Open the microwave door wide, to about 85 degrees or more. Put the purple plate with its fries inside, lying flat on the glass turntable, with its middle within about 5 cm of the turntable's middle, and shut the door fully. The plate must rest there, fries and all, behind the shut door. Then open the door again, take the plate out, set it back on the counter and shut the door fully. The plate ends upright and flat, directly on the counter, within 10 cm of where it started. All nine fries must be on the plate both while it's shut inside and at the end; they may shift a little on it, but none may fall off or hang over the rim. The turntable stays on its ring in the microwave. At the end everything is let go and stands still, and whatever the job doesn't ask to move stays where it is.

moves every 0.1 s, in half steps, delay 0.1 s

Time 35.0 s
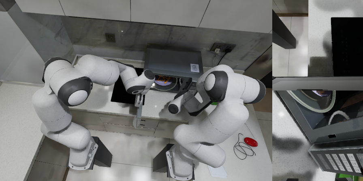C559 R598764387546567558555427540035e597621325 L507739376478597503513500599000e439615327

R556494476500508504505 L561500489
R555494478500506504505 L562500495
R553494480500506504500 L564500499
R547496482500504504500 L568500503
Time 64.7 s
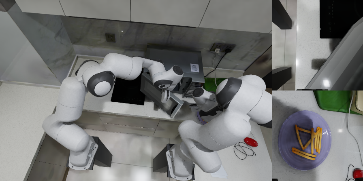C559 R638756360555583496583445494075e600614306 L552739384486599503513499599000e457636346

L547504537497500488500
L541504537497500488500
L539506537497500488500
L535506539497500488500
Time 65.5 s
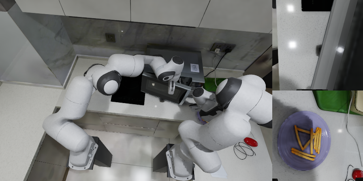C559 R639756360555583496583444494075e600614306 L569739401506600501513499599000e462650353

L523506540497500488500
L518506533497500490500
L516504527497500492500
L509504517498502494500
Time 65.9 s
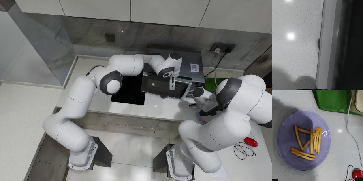C559 R639756360555583496583444494075e600614306 L573739410515599500513498599000e463655356

L507504512498502496500
L507504510
L507504510498500496500
L504504506
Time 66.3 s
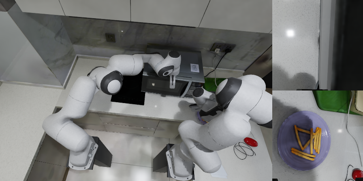C559 R639756360556583496583444494075e599614306 L574739412517598499513499599000e464657357

L502506500
L499492486
L498480472
L491462461500500502514
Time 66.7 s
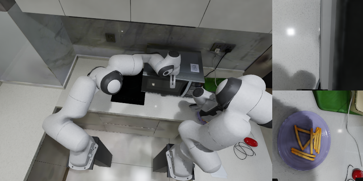C559 R639756360556583496583444494075e599614306 L574737411519598498513499599000e463656357

L485456461500500502507
L488476477
L485484485498500500509
L483486485498500500518
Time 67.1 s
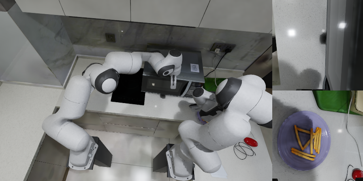C559 R639756360556583496583444494075e599614306 L572729405518598499513499599006e460647354

L483480485498500500507
L485480487500500500513
L487490491498500500515
L485492491498500500507
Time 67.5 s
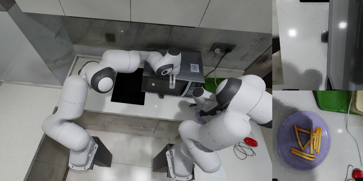C559 R639756360556583496583444494075e599614306 L569725403518598499513499599030e457643352

L490492495
L492494495500502500540
L492496495500502500540
L490494495498500500532
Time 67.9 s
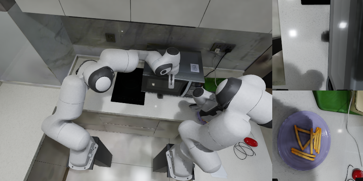C559 R639756360556583496583444494075e599614306 L567723402518598499513499599057e455640351

L488492495498500500511
L492496495
L496498494
L500502498
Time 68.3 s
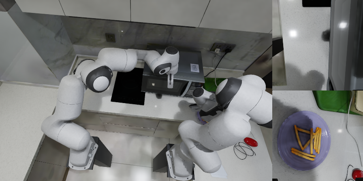C559 R639756360556583496583444494075e599614306 L565721402518598499513499599076e453638351

hold
hold
hold
hold
hold
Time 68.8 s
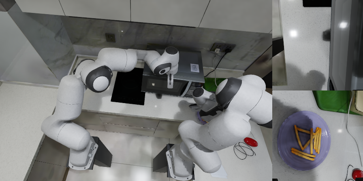C559 R639756360556583496583444494075e599614306 L565722402518598498513499599076e453638351

hold
hold
hold
hold
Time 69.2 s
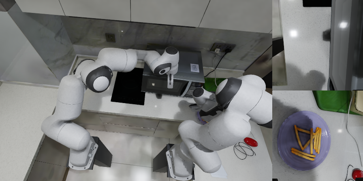C559 R639756360556583496583444494075e599614306 L565722402518598498513499599076e454638351

hold
hold
hold
hold
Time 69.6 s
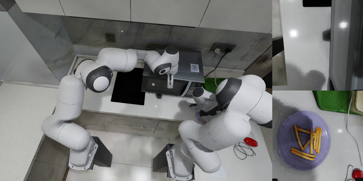C559 R639756360556583496583444494075e599614306 L565722402518598498513499599076e454638351

hold
hold
hold
hold
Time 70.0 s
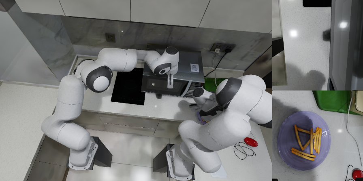C559 R639756360556583496583444494075e599614306 L565722402518598498513499599076e454638351

done
